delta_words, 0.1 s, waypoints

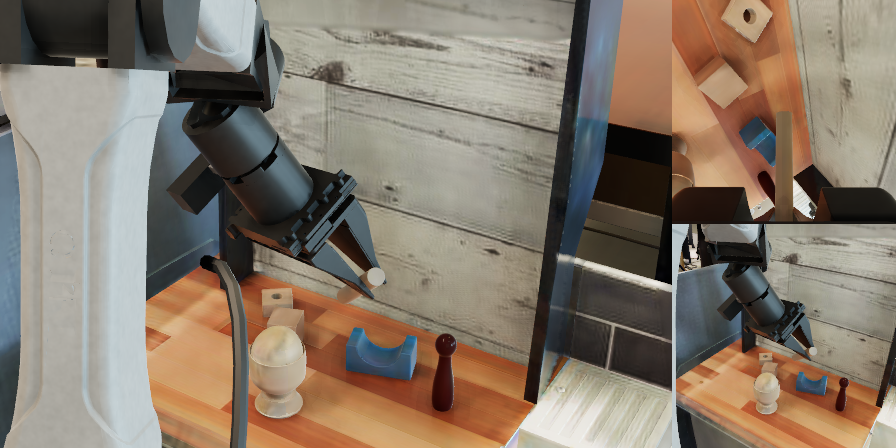R 27 426 693, 48 85 20, 62 -50 61, 13. Camera 531, 0 47 88, 100 0 0

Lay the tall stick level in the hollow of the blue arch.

R right 1 down 12 near 11 tipaway 20 cw 19 tipleft 18 close 13
